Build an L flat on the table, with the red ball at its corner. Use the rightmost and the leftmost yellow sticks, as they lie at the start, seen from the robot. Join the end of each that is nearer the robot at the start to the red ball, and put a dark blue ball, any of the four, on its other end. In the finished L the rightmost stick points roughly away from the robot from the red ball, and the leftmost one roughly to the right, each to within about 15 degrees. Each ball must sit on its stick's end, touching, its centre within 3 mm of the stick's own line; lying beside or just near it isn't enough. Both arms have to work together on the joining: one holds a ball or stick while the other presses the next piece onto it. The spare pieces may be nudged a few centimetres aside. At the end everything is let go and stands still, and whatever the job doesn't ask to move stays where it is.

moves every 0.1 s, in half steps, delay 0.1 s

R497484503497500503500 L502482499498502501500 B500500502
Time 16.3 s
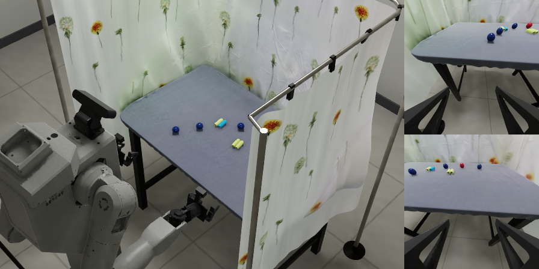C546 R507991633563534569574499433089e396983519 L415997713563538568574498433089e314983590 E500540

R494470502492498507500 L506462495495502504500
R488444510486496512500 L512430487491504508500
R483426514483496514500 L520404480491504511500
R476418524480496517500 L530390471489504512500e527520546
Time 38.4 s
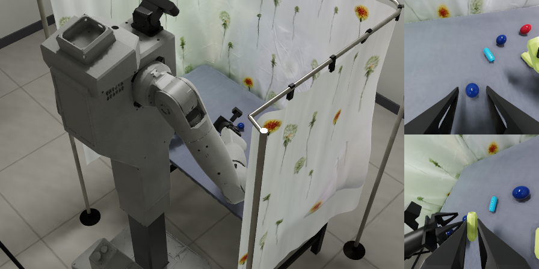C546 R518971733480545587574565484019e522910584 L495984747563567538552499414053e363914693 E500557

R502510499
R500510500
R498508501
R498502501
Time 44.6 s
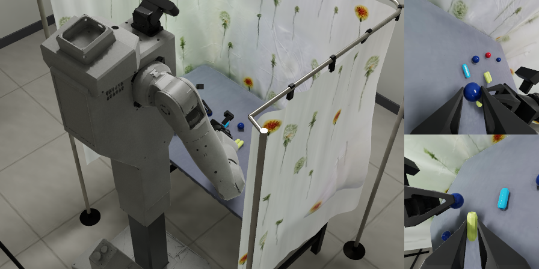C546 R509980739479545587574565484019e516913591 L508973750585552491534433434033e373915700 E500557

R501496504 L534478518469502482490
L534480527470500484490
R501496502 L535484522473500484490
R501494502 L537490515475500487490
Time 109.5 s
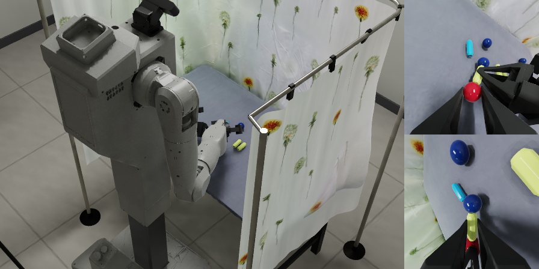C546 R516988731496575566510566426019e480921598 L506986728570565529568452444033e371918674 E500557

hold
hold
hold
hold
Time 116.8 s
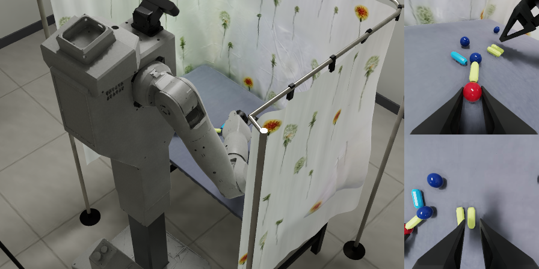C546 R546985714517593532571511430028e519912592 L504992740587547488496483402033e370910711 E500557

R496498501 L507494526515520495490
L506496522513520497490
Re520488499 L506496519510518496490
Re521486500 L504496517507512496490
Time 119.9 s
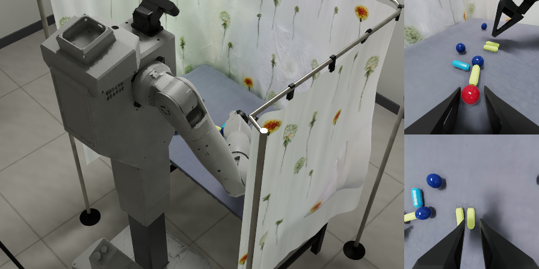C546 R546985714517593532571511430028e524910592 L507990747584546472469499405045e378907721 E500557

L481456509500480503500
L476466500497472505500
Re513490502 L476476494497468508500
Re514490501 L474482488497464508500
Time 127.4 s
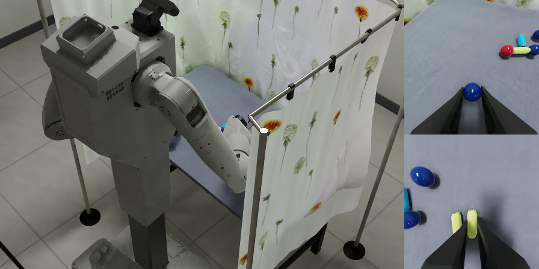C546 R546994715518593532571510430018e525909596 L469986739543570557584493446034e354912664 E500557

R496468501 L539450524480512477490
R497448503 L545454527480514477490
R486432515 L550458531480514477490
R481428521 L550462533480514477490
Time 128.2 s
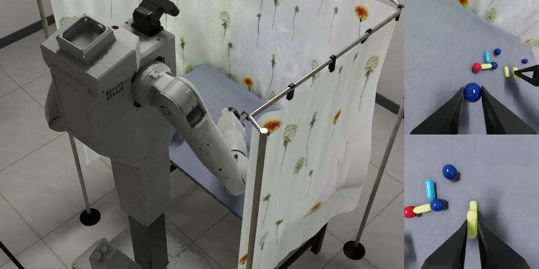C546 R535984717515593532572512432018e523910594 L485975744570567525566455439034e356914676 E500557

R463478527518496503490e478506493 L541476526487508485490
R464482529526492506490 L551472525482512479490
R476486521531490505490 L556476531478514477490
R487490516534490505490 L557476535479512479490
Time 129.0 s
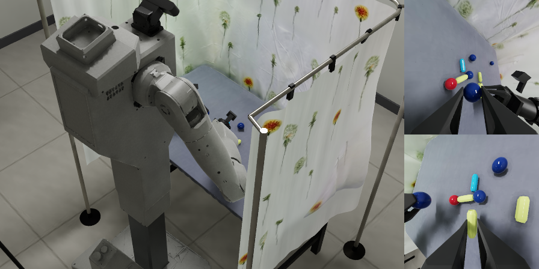C546 R515982726495575566576546454018e520911586 L504971748588546489536421450034e372916693 E500557

R491494521534492505490e491500492 L565488526480512480490
R487498519529490506490 L568490523483510483490
R499492517518496503490 L548488516491506489490e544488544
R502486527520496501490 L539494509496502493490e530488535
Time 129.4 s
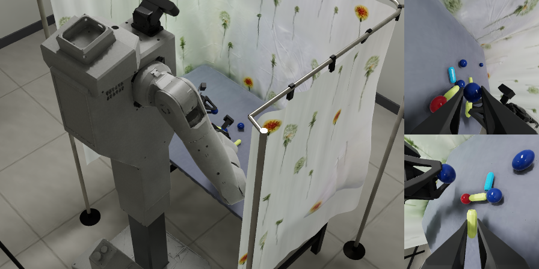C546 R509984728484559579575559471018e518911584 L515971751591532475521411460034e383916703 E500557

R499480535524494503490 L531500508498502494490
R508486530518496500490 L520506511
R515484529511498498490 L513504502
R518480532510500499490 L509502489
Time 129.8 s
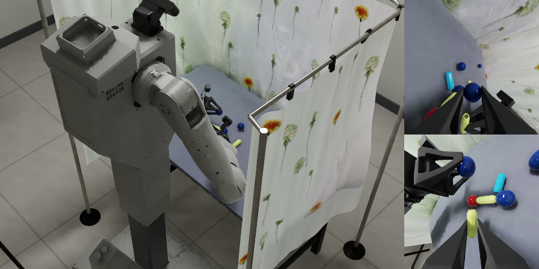C546 R507984731479549585574565481018e517912586 L519973751592530473519409463034e388915707 E500557

R520476533509500498490 L506504489
R522476529507500496490 L503502495
R527478525505502496490 L502500499e495494510
R531478524503502495490 L502500499e494492511
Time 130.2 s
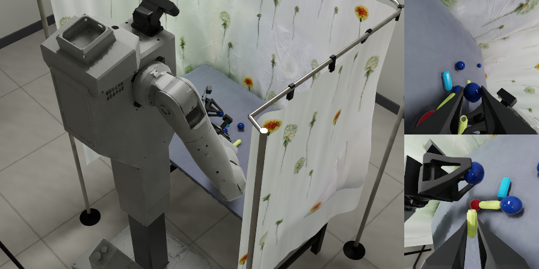C546 R507983735477545586573566484018e517912589 L521974749592529473517409463034e389915707 E500557

R524478519
R524478519 L499494514
R524480519 L499492514
R522482516 L501490510
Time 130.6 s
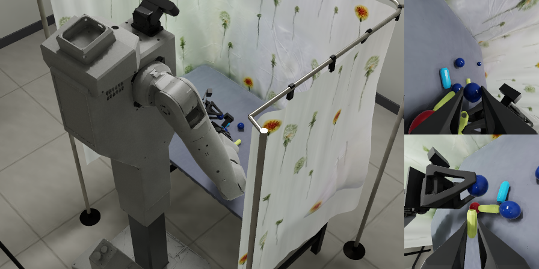C546 R508983736478545586574566484018e518912590 L521975746592528472517409463034e388915707 E500557

R519480516 L501492507
R519482513 L500496503
R519482513 L501496502
R515484511 L500496500
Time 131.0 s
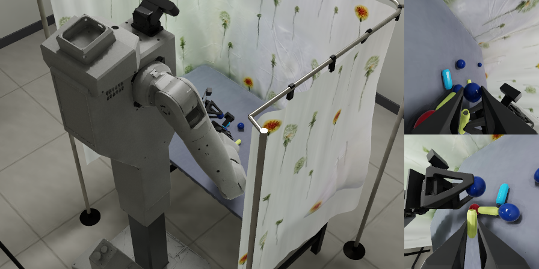C546 R509982737478545587574566484018e518912591 L520975747592529473517409463034e388915707 E500557

R508490506
R503496500
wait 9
R506490498
R511484498
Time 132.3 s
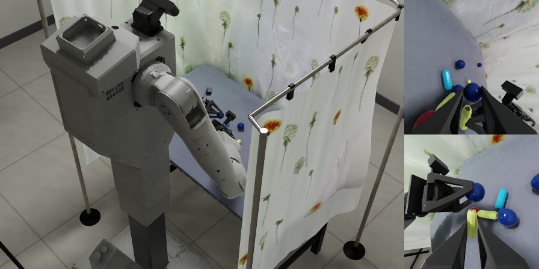C546 R511980738479545587574565485018e519912591 L521975748592529473517409463034e388915707 E500557

R510486499
R510496496
R508500501
R511498506
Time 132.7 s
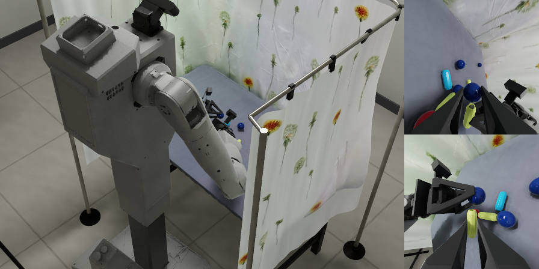C546 R512979738479544587575565486018e519912591 L521975748592529473517409463034e388915707 E500557

R512496508
R511494509
R509492511
R510490512
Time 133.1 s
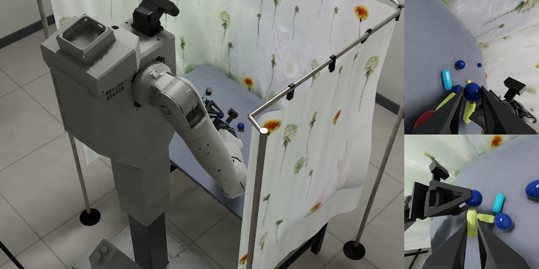C546 R514979739479545587575564485018e520911592 L521975748592529473517409463034e388915707 E500557

R512488514
R509488511
R507490508
R505492506
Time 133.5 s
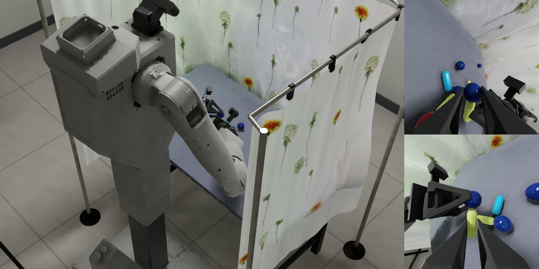C546 R514978740478545586575564485018e521911593 L521974748592528473517409462034e388915707 E500557

R505494506
R505492506
R504492505
R503494503
hold
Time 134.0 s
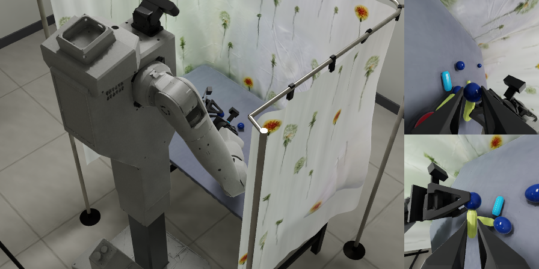C546 R515978741479545587575565485018e521911593 L521974748592528473517409462034e388914707 E500557

R501496502
R501496502
R501496502
R501496502
R501496502
R500496500
R500496500
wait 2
L500496500500500500519
L500498500500500500519
L500498500500500500515
R495502497 L501496502
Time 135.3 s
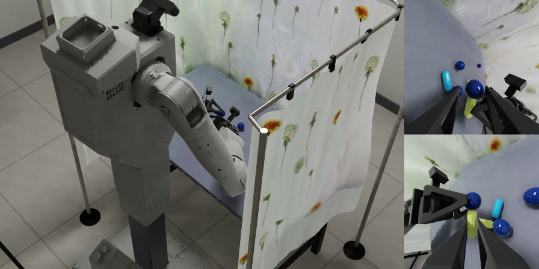C546 R516977741480544587575565485018e521911593 L521974748592528473517409462050e388914707 E500557

R493504495 L501496502
R496500495 L501496502
R497500497 L501496502
L500496500
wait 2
L498496501
L485492505
L475488508
L459486511503500500500
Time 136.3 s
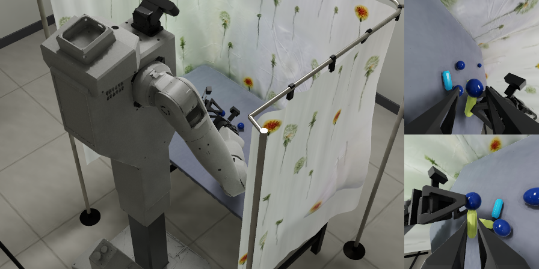C546 R516977741479544587575565485018e521911594 L520974749592529473517409462050e387914708 E500557

L449486515504500499500
R501494504498500501490 L453488516514504498500
R502492509497500503490 L461492513523506499500
R507488520492502507490 L472494511531506499500
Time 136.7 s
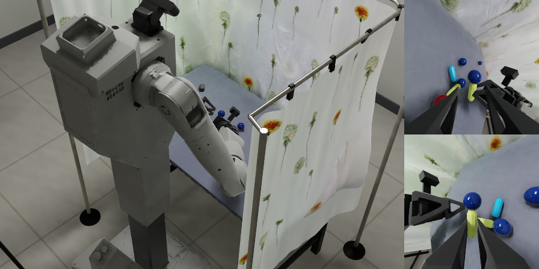C546 R515978741479545587574565485018e521911594 L511973751591530473516412455050e379913709 E500557

R510484533491504508490 L480492504533508498500
R514480546489504509490 L483498502534508497500
R516480552488502510490 L480504501536508498500
R516484552488502510490 L482508500536508498500
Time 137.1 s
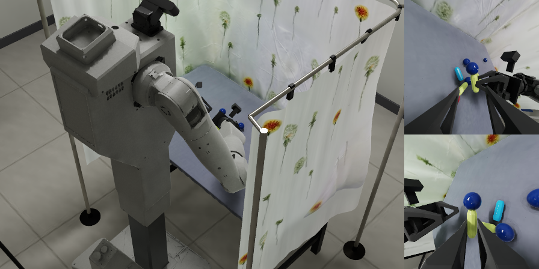C546 R517977746477551583570568477018e521911599 L508972752591535477512425434050e373911712 E500557

R518486551488504510490 L484508500536510498500
R515488551488504510490 L487510500534508500500
R513490549488502510490 L492510499534508500500
R513492549488502510490 L496510498534508497500
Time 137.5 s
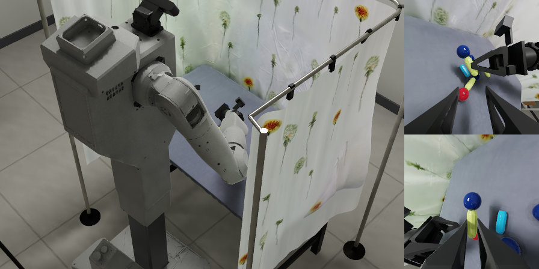C546 R520977754474558578564570469018e520911610 L504976752589541480507445417050e369909714 E500557

R514492546489504509490e484494558 L499510496533508498500
R510492533494504505490e486496541 L500506497520504499500
R502496527494502505490 L503504497524506498500
R499504520492500507490 L503506497530508498500
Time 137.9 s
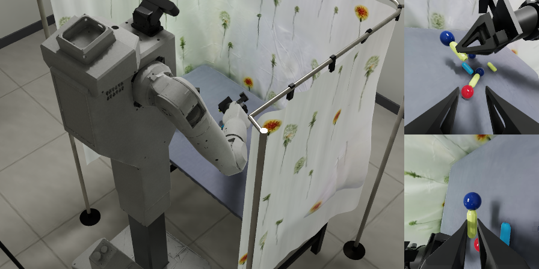C546 R523976762473561574559571463018e519911619 L504979750589544484502463407050e368908714 E500557

R503500516 L502504496521506500500
R503492513 L504502499519504497500
R502492509 L507502499526506496500
R502494506 L507504496524506498500
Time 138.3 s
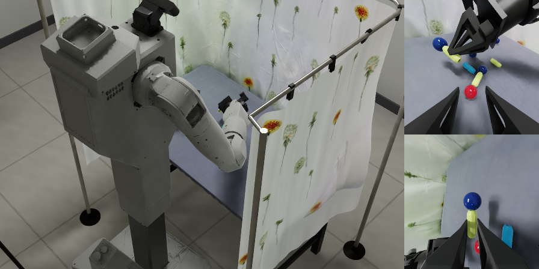C546 R523978763472563572558571460018e518910622 L504981749589545488497479402050e368908715 E500557

R501496504 L506504495523506499500
R501494504 L507504499524506498500
R501494504 L507500499517504498500
R501492504 L506496500510500499500
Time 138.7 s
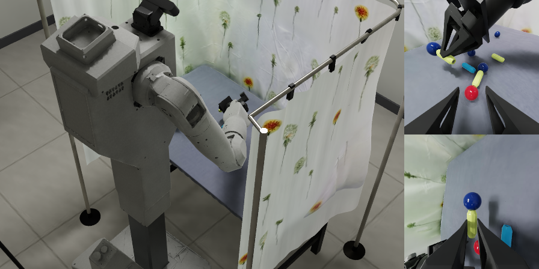C546 R523978763472563572558571460018e518910623 L505983748588546492493496400051e368908715 E500557

R500494503 L504494502
R498496501 L503496500
R498496501 L502494499
L502494499
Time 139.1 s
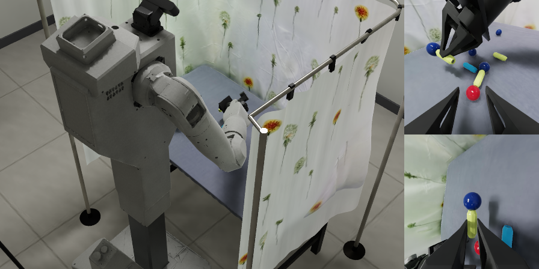C546 R523978764472563572558571460018e518910623 L505983748588546494493499400051e368908715 E500557

L503496500
L501496502
hold
L500496500
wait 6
R508494491499502498490
R517488483499504496490
R532482464499508493490
R549486444498510489490
R537496454498508491490
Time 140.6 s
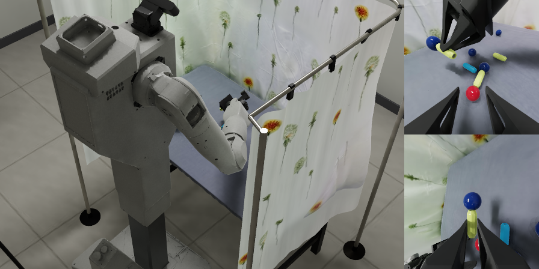C546 R526974761476564573559569459018e519911619 L505983748588546494493499400051e368908715 E500557

R539498453498508491490 L503492500497496503500
R542492451499510490490 L503488500495492507500
R536486456501508492490 L503488500495494507500
R547496444498510489490 L504484502494488508500
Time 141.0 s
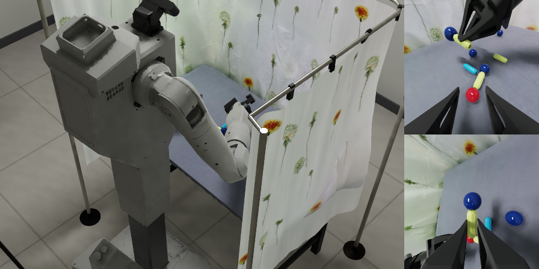C546 R533972753485565574560566455018e521911609 L507982748588548495495498400051e368908715 E500557

R551498440497510487490 L504480505491482513500
R541496449499508490490e497500450 L506480500492484512500
R544500446498508489490e493500453 L516478497491482513500
R544502444498510489490 L520478501487474519500
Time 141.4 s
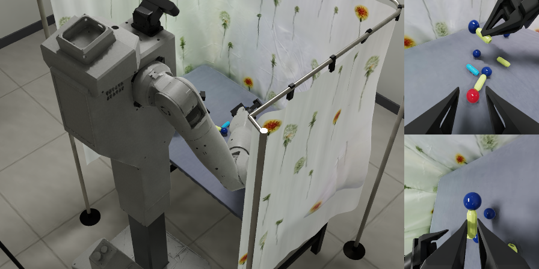C546 R543971743495566575562561450018e522911600 L507979750583556502507493401051e367908714 E500557

R527504455498506491490 L530476498486472520500
R522510465498506494490 L537476491486474517500
R515502484 L539484493486474520479
R506496495 L540488494486472520479
